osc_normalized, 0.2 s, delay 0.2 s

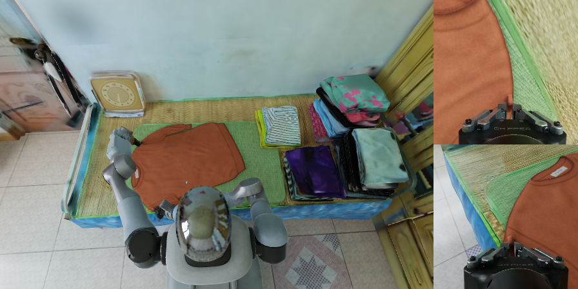R 273 318 18, 30 64 -71, 87 -48 -7, 10. L 720 448 18, 41 -7 -91, 55 81 19, 10. Camera -105 -26 1368, 50 -2 -86, -6 -100 -1

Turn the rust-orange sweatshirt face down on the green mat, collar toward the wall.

[-0.027, -0.119, 0.069, 0.033, -0.034, 0.098, 1.00, -0.083, 0.047, 0.057, 0.006, 0.071, 0.100, 1.00]
